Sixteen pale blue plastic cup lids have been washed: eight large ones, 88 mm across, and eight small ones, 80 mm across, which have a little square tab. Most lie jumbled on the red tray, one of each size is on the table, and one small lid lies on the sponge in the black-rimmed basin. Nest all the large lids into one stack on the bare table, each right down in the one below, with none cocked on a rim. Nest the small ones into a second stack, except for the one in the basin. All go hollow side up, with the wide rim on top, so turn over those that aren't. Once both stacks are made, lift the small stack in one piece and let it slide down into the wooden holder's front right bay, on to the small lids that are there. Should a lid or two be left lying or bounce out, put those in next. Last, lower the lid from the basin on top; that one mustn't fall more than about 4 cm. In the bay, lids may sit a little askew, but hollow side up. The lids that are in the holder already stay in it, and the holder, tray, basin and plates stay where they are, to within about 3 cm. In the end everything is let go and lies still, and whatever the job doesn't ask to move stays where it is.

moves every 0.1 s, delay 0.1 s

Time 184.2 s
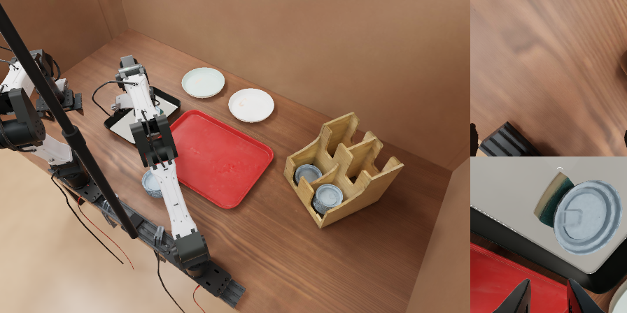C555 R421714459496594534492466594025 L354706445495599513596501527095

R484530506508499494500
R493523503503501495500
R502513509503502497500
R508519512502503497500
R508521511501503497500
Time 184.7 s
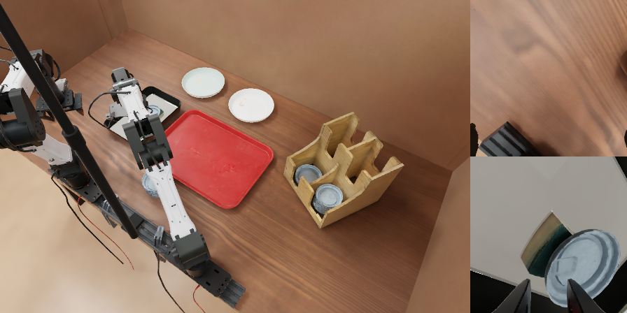C555 R413724460497592540488460591025 L354706445495599513596501527095

R508517509500503497500
R508508508501503498500
R509502506502503498500
R510501505502503498495
R510501504501503498495
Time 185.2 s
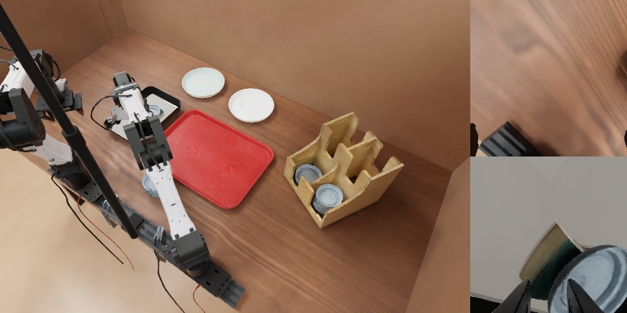C555 R413729462497592540488460591023 L354706445495599513596501527095

R510502502500503497494
R510502502500503497494
R509502502500503498494
R507502502
R504502501500502499495
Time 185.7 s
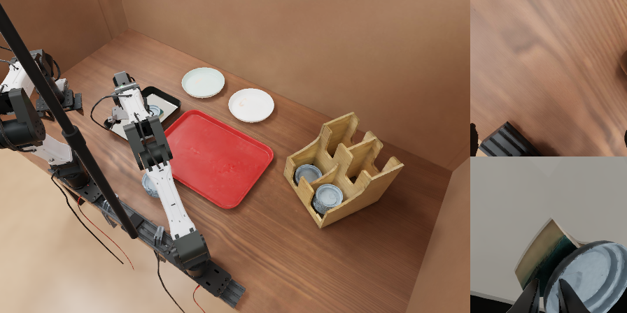C555 R414728462499591541488460591013 L354706445495599513596501527095

R504503501500501500495
R503503501499501500495
R502503500499500500495
R500503500
hold
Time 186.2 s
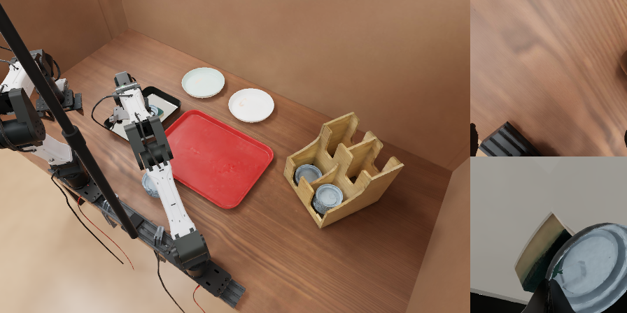C555 R415729463501592540489460591001 L354706445495599513596501527095

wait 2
R498484503503500502500
R497467506506499503500
R500451500505500502500
R503434493504500502500
R512426486505501503500
R520420482506503504500
R541429470504507504500
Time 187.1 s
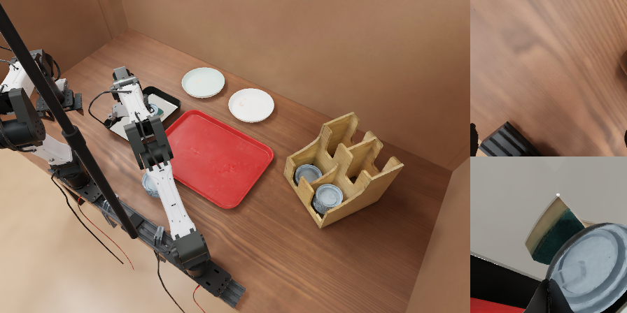C555 R418717458502592538489462592001 L354706445495599513596501527095

R558447460501510503500
R569467454499513503500
R572477453499514503500
R570480453500514504500
R567479454501513505500
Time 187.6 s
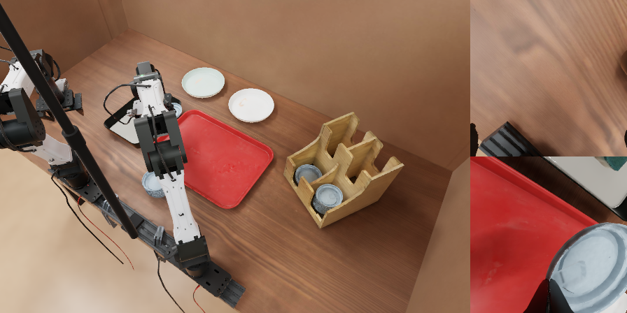C555 R448707441509594533507466594001 L354706445495599513596501527095

R565477455502512505500
R564478456502512504500
R564480456502511503500
R564483456502510503500
R564485455502509503500
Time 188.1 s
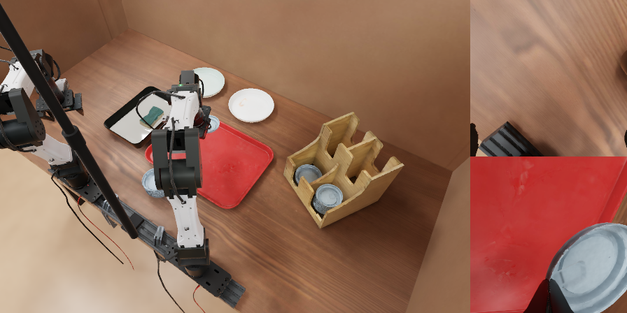C555 R480703423514595529530468590001 L354706445495599513596501527095

R562486455502508502500
R561486455502508502500
R560487455501507502500
R560488454501507502500
R559489455501507501500
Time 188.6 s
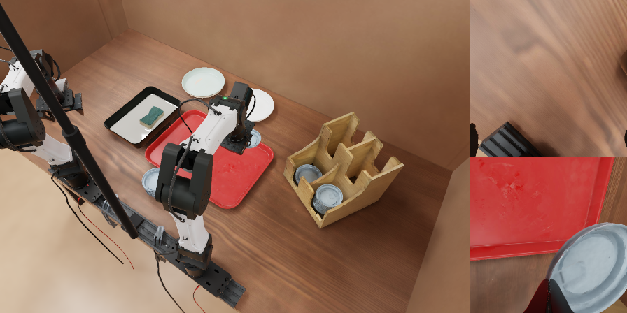C555 R509700407518595526548469582001 L354706445495599513596501527095

R558490456502506501500
R558489457502506500500
R560487460503506500500
R562485464503506499500
R563487466503506499500
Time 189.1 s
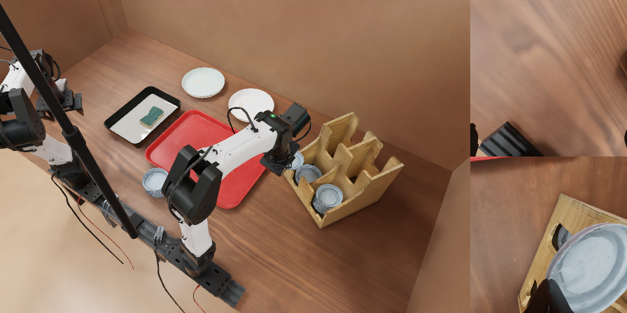C555 R542697385523595521566469569001 L354706445495599513596501527095

R562489466503506499500
R555490471503504499500
R548490476503503499500
R530496486
R518501494503499499500
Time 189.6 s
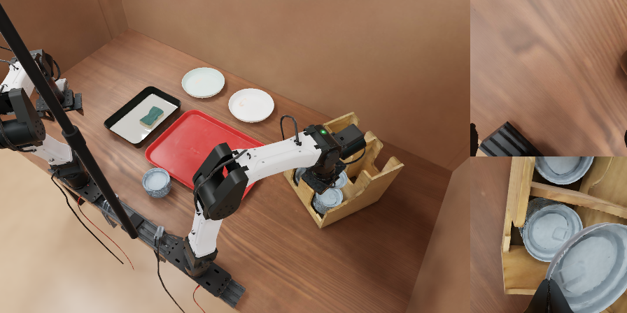C555 R566697370525595518575469558001 L354706445495599513596501527095

R507506500503497499500
R504507505503497498500
R498512505502497500500
R493518502501497502500
R493520502501497502500
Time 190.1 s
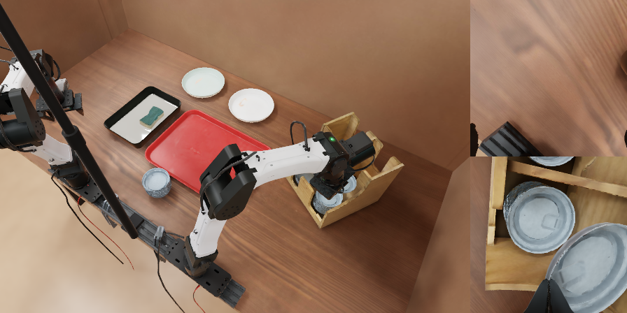C555 R570700370528594519574466558001 L354706445495599513596501527095

R493520502501497502500
R493514502501497502500
R493509502501497502500
R494504503502497501500
R494503503502498501500
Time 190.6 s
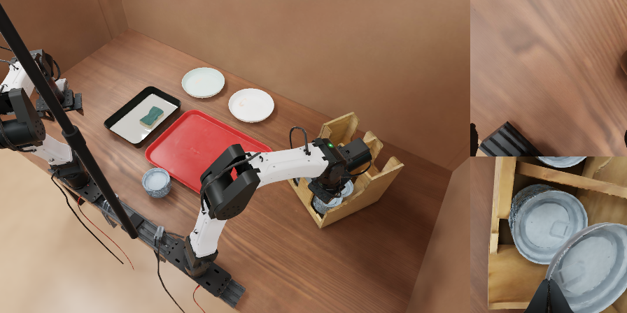C555 R569705370527594519574467558001 L354706445495599513596501527095

R494503502501498502500
R494502502501498502500
R495500502
R496500501
R497500501
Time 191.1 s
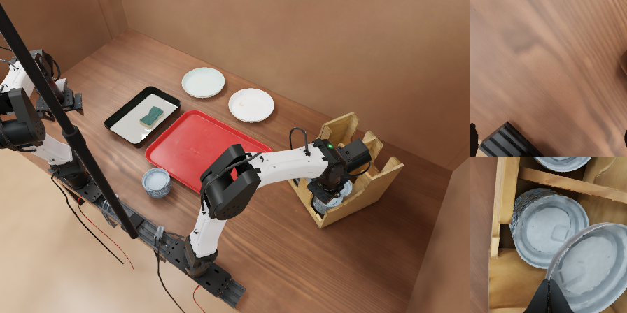C555 R568705370526594520574467559001 L354706445495599513596501527095

R497499500
R498499500
hold
R500498500
R500498500
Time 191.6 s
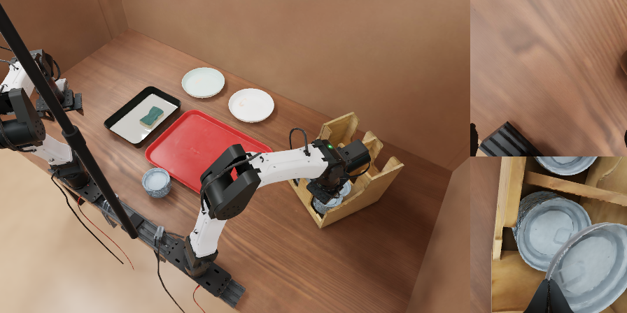C555 R568706370525595520574468559001 L354706445495599513596501527095

R500498500
R500498500
R501498499
R501498499
R500498500
R500498500
R501498500
R501498500
R501498500
R501498500
hold
R497505499502499498500
R493511499505499498500
R492516499504499499500
R494516500503499500500
R498515501
R499515501
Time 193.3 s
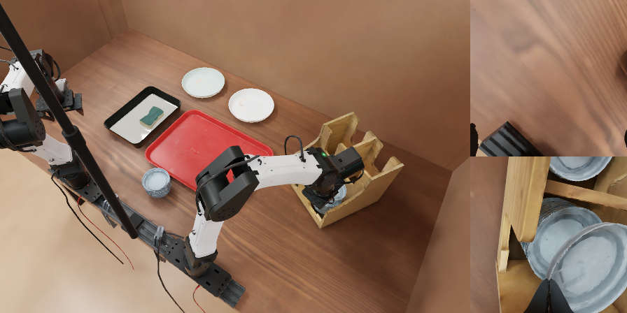C555 R566712370526594523573465558001 L354706445495599513596501527095

R500516500
R499518500
R499514500
R499510500
R500508500
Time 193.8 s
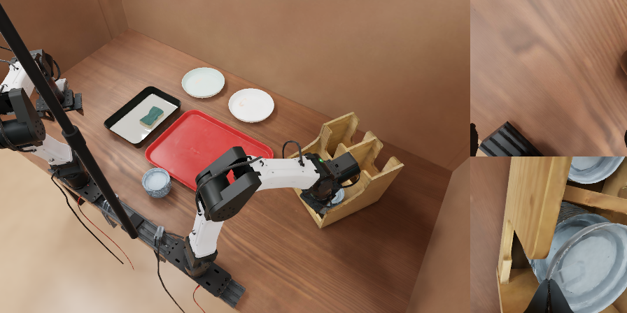C555 R565715370527593524573464558001 L354706445495599513596501527095

R500508501
R500507501
R500507500
R500507500
R500507500
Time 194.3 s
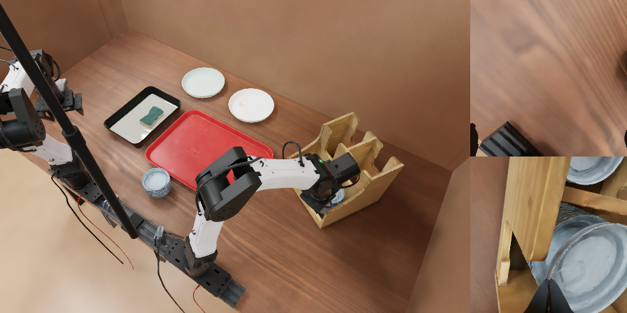C555 R566715370528593525572463558001 L354706445495599513596501527095

R499506500500500501518
R500504500500500501518
R500501500500500500511
hold
R505489502501500497500
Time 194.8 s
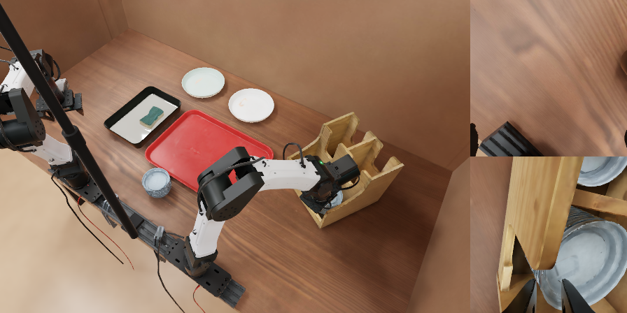C555 R565717370526593525573464558018 L354706445495599513596501527095

R509478503502500495500
R507472502502500496500
R505465500502500496500
R501457498502501496500
R499450497502501496500
R488450493504514500540
R478455489507528503540
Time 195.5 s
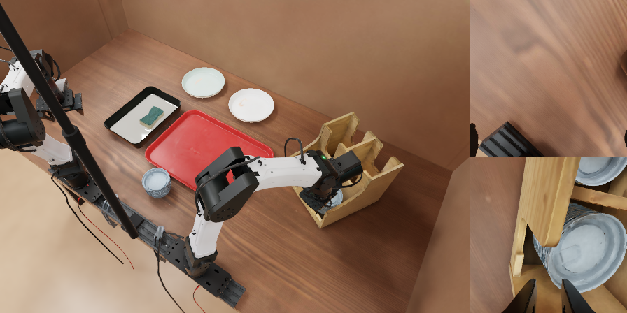C555 R562709368522595523576469557040 L354706445495599513596501527095

R469467486508540507540
R463479483507548510538
R460491480506552513526
R460494482506554513507
R460492484505555511500
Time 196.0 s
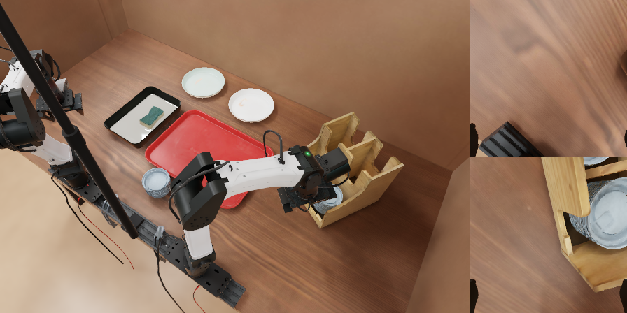C555 R549704361518596519597479514095 L354706445495599513596501527095

R460491485505555510500
R461491484504556509500
R461493483503556508500
R462493483502556507500
R462494483501555506500
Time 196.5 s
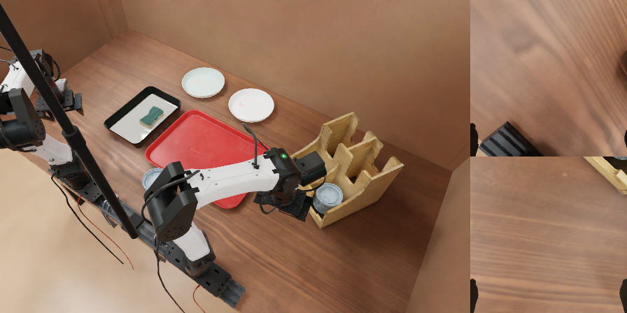C555 R531703354511599513587497450095 L354706445495599513596501527095

R470494486500548504500
R476495488500541502500
R487495492499528500500
R493495494499517498500
R498496496499508497500
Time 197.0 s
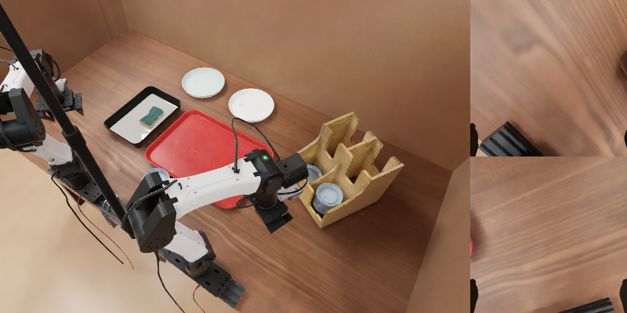C555 R520703350508599509550504414095 L354706445495599513596501527095

R498496497498504497500
R499495497498502497500
R499495497498501497500
R499496497498501497500
R499497498
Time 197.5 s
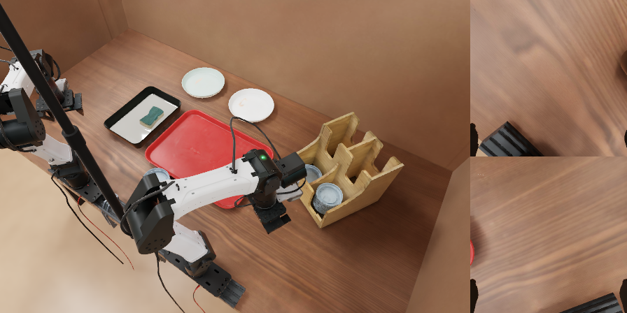C555 R520702349509599508547502412095 L354706445495599513596501527095

hold
hold
hold
hold
hold
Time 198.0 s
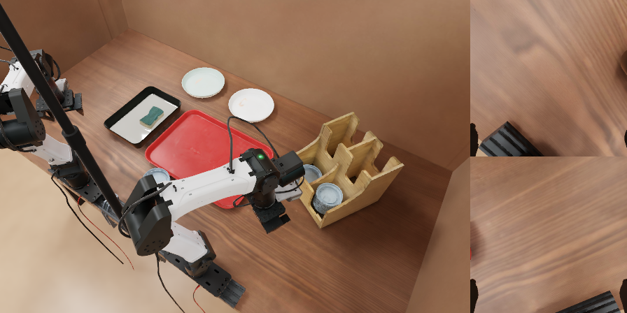C555 R520701349511599506547500412095 L354706445495599513596501527095

hold
hold
hold
hold
hold
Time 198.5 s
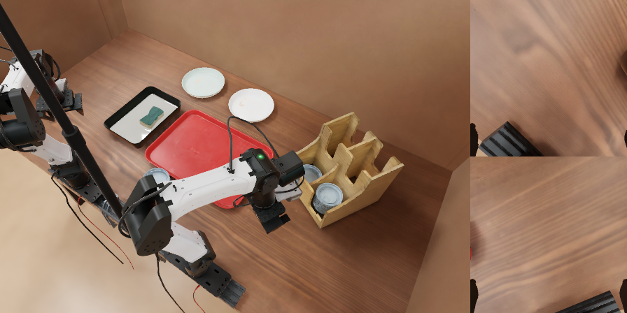C555 R520701349511599506547500412095 L354706445495599513596501527095

hold
hold
hold
hold
hold
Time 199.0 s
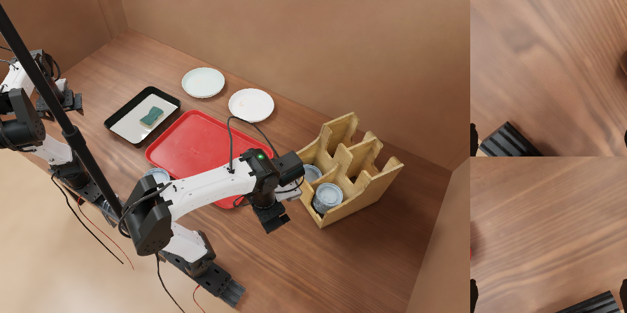C555 R520701349511599506547500412095 L354706445495599513596501527095

done
